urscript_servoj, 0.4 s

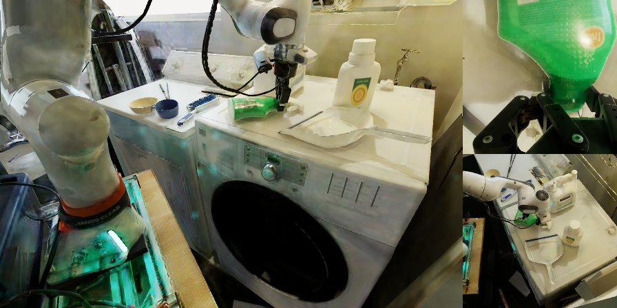R joints 22 22 -14 -107 15 129 28, 623 128 108, -2 13 -99, 49 87 10, 45. Camera 100 -475 441, 37 73 -57, 87 -49 -7
servoj([0.3797, 0.3798, -0.2364, -1.8601, 0.2698, 2.2445, 0.4914])
rq_move(124)

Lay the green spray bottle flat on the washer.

servoj([0.3603, 0.4028, -0.2248, -1.8183, 0.2845, 2.1679, 0.4534])
rq_move(232)
